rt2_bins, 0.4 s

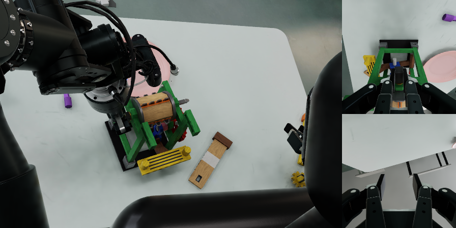R 316 -374 128, 85 11 -51, 4 96 27, 45. L 339 71 171, 7 -30 -95, 97 25 0, 16. Camera 3 203 857, 42 -30 -85, -15 -95 27

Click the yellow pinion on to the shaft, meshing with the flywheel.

0 100 110 110 108 138 137 122 128 128 128 128 128 128 255
